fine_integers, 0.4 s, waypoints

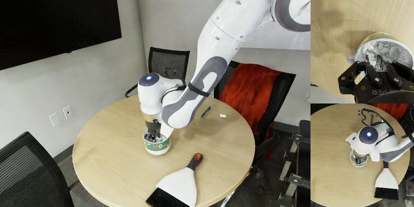R 713 82 49, 17 -22 -96, -3 97 -23, 31. Camera 311 581 587, 53 -69 -48, -82 -57 -10
71260,8219,4911,-812,29550,-3394,3140

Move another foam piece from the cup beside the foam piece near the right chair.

71224,8336,4066,-814,29530,-3392,1674
